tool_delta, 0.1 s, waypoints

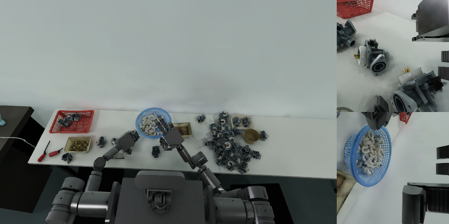R -42 1019 566, -47 62 62, 2 72 -70, 105, tips -59 -37 150, -93 -156 147, -69 -175 144, -6 -90 64. L -316 1242 591, -44 87 21, 33 -6 94, 108, tips -59 57 144, -85 176 130, -65 204 126, -11 105 33. Camera 1284, 0 82 57, 100 0 0

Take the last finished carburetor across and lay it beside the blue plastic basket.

R501500500499500500502t500500500i500500500m500501500r500500500 L500500500500500500504r500500500
